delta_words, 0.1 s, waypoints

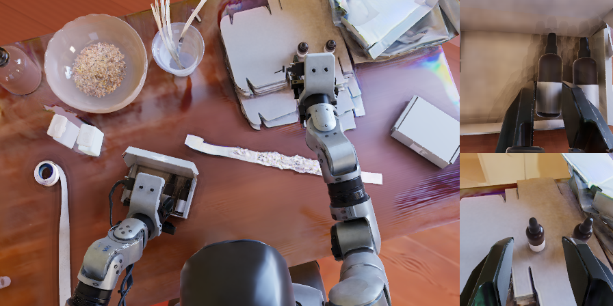R 145 924 328, -6 44 89, 100 0 6, 38. L -124 1014 79, 29 81 51, 95 -17 -27, 20. Camera 1029, 0 99 16, 100 0 0

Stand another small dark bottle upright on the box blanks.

R right 2 down 2 near 3 tipaway 0 open 1 L left 1 tipaway 0 close 10
